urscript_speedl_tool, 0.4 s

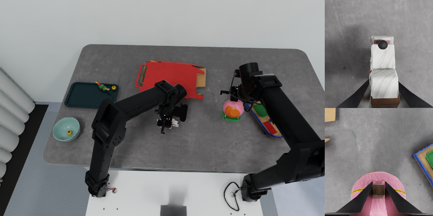R 318 699 488, 8 89 45, 99 -1 -16, 13. L 7 815 425, 0 100 2, -20 2 -98, 24. Camera 872, -1 85 53, 100 1 0

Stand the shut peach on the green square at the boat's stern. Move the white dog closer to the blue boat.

speedl(in_tool([0.019, 0.052, 0.009, -0.22, 0.06, 0.29]), a=5) # right
rq_move(255) # right
speedl(in_tool([0.049, -0.068, 0.028, 0.00, 0.00, 0.17]), a=5) # left
rq_move(223) # left
